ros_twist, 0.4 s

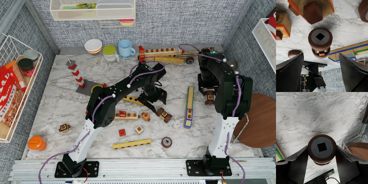R 373 -378 66, 0 -39 -92, -18 -90 39, 52. L 289 -92 72, -13 -22 -97, 71 -70 7, 69. Camera -117 3 859, 54 1 -84, -1 -100 -2

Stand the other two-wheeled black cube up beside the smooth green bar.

right_twist: {linear: {x: -0.012, y: 0.025, z: -0.010}, angular: {x: 0.24, y: 0.34, z: 0.08}}
right_gripper: {position: 0.011}
left_twist: {linear: {x: 0.000, y: 0.000, z: 0.000}, angular: {x: 0.00, y: 0.00, z: 0.00}}
left_gripper: {position: 0.070}
